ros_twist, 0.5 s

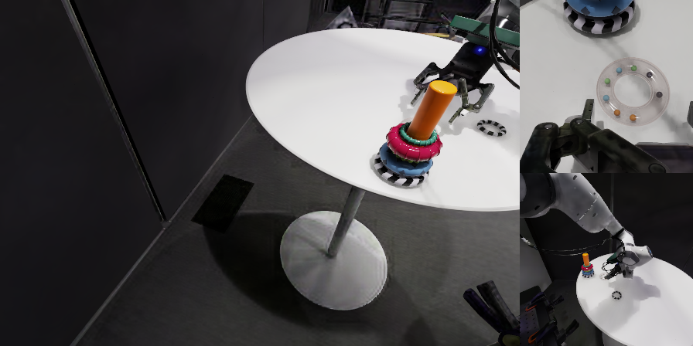R 607 -61 41, -18 69 -70, 97 24 -1, 88. Camera 284 527 414, 62 -29 -73, -42 -91 1

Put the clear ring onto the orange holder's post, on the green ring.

twist: {linear: {x: -0.001, y: 0.000, z: -0.001}, angular: {x: 0.00, y: 0.00, z: 0.00}}
gripper: {position: 0.088}
